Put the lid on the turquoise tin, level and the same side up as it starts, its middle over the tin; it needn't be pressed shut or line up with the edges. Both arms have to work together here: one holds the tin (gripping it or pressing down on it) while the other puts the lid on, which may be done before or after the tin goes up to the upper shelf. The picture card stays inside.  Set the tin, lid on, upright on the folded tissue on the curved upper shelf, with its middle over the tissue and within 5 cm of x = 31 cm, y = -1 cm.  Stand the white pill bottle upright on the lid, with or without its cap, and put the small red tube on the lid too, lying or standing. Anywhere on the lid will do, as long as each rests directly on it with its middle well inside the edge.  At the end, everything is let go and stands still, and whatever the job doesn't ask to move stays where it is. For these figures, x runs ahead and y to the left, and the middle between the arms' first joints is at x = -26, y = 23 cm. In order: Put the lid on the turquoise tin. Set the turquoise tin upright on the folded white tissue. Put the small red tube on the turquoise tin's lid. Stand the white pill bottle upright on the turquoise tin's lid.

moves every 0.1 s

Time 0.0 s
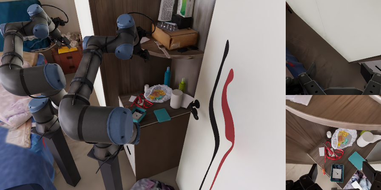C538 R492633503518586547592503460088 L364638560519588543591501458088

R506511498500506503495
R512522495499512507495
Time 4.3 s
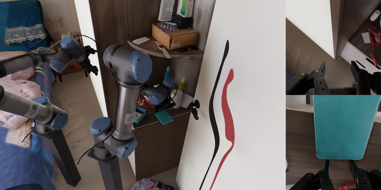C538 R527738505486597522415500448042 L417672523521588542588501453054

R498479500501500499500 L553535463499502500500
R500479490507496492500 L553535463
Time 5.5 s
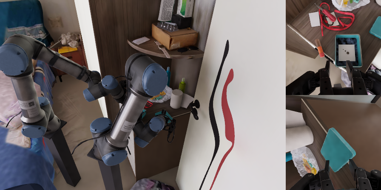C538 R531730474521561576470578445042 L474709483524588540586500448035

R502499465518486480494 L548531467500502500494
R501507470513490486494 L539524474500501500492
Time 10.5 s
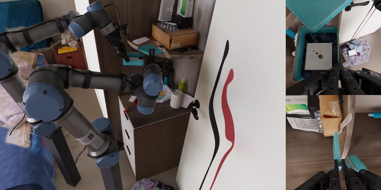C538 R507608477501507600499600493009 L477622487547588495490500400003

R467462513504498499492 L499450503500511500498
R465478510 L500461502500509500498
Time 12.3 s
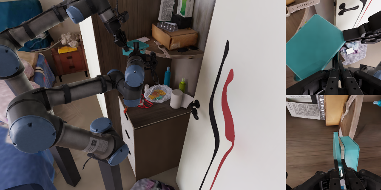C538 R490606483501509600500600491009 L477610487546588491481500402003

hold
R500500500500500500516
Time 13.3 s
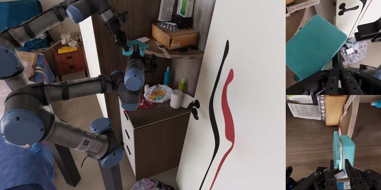C538 R490605475501509600499600491025 L477610487546588491481500402003

R500499494
hold
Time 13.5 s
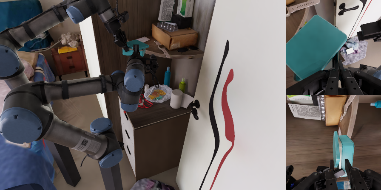C538 R490605474501509600499600491025 L477610487546588491481500402003

hold
R500510506497502507500 L502499505500497500497
R499521512494503513500 L503499509500493500497
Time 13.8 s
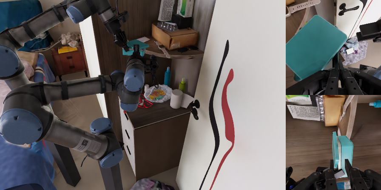C538 R490605475502510600498600490025 L477610487546588491481500402003

R499537520490505522500 L506500516500487500498
R499545523489506526500 L508501520500484500497
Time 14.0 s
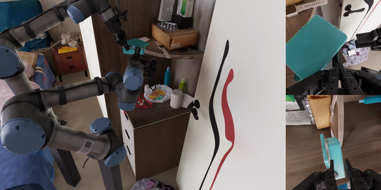C538 R490614479503518598480597483025 L479610491547588496491500400003

R498551527487508529507 L510502525500480500497
R498551527486508529507 L511502528500477500497
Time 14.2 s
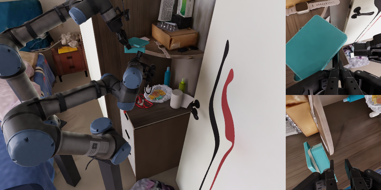C538 R490623484504526596462590477028 L480610495547588502504500400003

R496552527485509529509 L512501530500475500497
R496554526485509529500 L512501530500475500498
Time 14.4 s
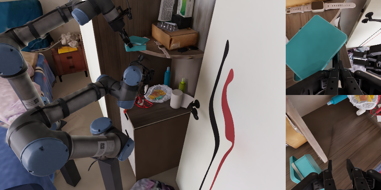C538 R490630488504534594449581473032 L482610499547588508516500401003

R491557525483512526500 L512501530500475501498
R489559523482514524500 L512501531500474501498
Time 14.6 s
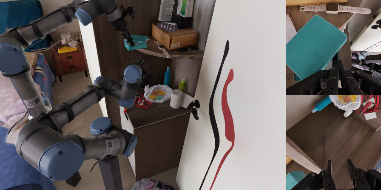C538 R488643494504547588430565469034 L485610506544588517535500406003

R483560521479516520500 L512501530501475500497
R482560519478517518500 L511501529501476500498
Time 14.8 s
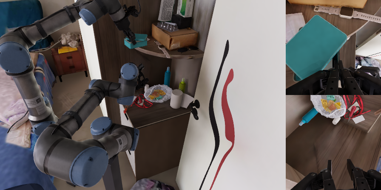C538 R485654498506559581419551469034 L487610512541588524550501413003

R477559517476518514500 L511501528501477500498
R476560514476519512500 L511501528500477500498
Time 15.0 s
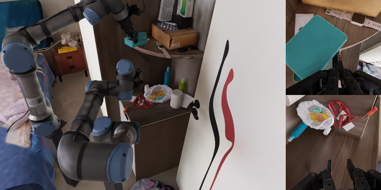C538 R481665501509571570412538472034 L489610517537588530562501422003

R476559512475519511500 L510502527500477500497
R478559512475520511500 L509501526500478500497
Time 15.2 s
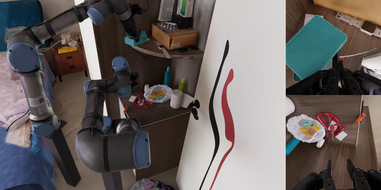C538 R478673502511579560408531476034 L490610521533588534570501429003

R481560511475520511500 L512502527500479501498
R482561509476521511500 L516503528500481501498
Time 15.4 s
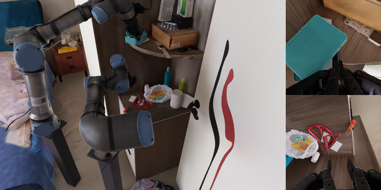C538 R473687505511590541403518487034 L493610527527588539581501441003

R485562507477521511500 L523505528500488501497
R486563506477522511500 L527506526500494500498
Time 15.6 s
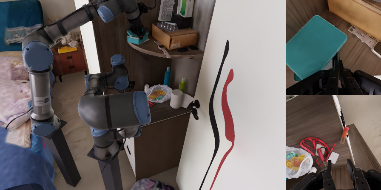C538 R471699506509596526401510498034 L497610531524588541585501447003

R488562505477521511500 L521509518
R488560505478521511500 L512512511
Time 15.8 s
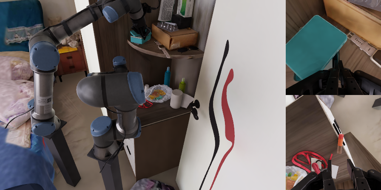C538 R469708507506599514400505507034 L501611534524588541586501448003

R492551504485514507500 L503512504
R495543503492508504500 L501512503
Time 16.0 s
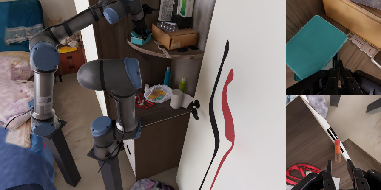C538 R467720508501600501402501519034 L502614535524588541586501448003

R499524501498502501500 L500507501
R500511499 L499502501
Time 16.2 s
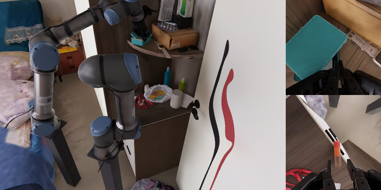C538 R467724508500600500402500520034 L502615535524588541586501448003

hold
hold
hold
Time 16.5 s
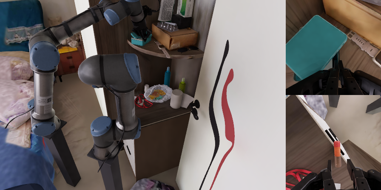C538 R467724508500600500402500520034 L502615535524588541586501448003

R500511499 L499500501500500500514
R500522499500499500500 L499500500500500500508
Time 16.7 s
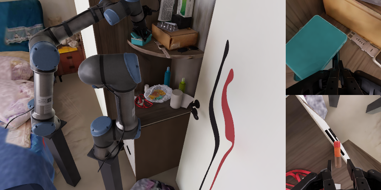C538 R467726508500600500402500520034 L502615535524588541586501448009

R499529499 L500500500500500500508
R499527499
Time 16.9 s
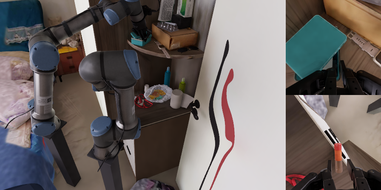C538 R466731508500600500402500520034 L501615535524588541586501448011

R499522499 L499494497
R500519500 L497488494
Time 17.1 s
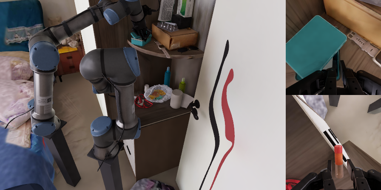C538 R466735507500600500402500519034 L501614535524588541586501448011

R500513500 L492477488
R500510500 L489470484
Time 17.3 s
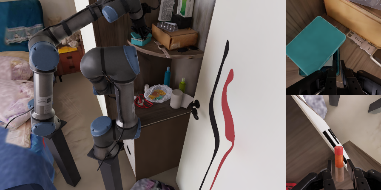C538 R466737508500600500402500519034 L500610533523588541586501448011

R500504499 L471470482
R500502500 L456475482
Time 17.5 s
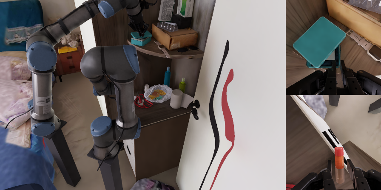C538 R466738507500600500402500519034 L494604529524588541586501448011

R500501500500499500467 L440483484
R500501500500499500467 L437487485
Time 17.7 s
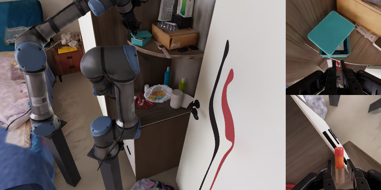C538 R466738507500600500402500519026 L483601527524588541586501448011

R500501500500499500468 L434492487500501500500
R500500500500500500483 L435492487500502500500
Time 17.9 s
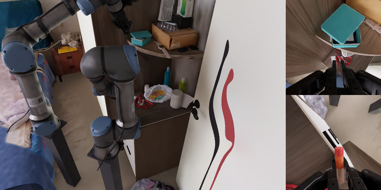C538 R466738508500600500402500519017 L471600524524588541585501448011

R500500500500500500484 L435495490500504500514
R500500500500500500484 L435496491500505500514
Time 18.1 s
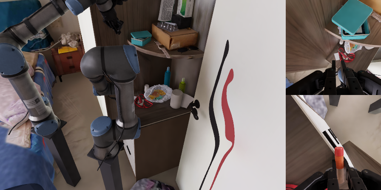C538 R466738508500600500402500519017 L459599522525588541584501446018

R500500500500500500484 L434500494500507499528
L434501495501508499516
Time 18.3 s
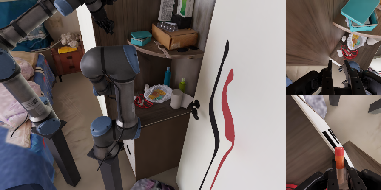C538 R466738508500600500402500519017 L447598521527588539581501442033

L434503497501509499534
L434504498501510499521
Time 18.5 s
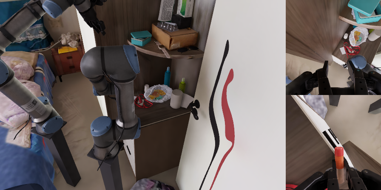C538 R466738508500600500402500519017 L435599521530587539578501437049

L436505499500510499535
L438505499500510499522
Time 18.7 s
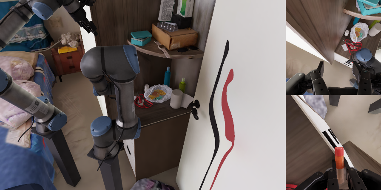C538 R466738508500600500402500519017 L423600521533587537574500432067

L449504499500508499527
L458504499500507499515
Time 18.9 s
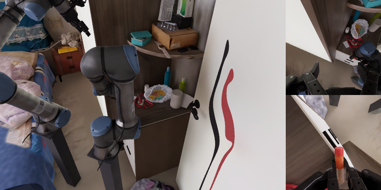C538 R466738508500600500402500519017 L416600521535587535571500429078

L478502499500504500510
L491501500
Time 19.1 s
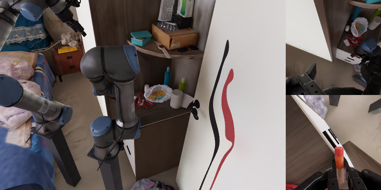C538 R466738508500600500402500519017 L410601520536587534568500427088

hold
hold
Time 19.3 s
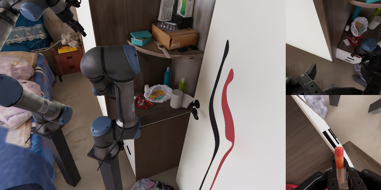C538 R466738508500600500402500519017 L410601520536587534568500427088

hold
R500489500
R500477500
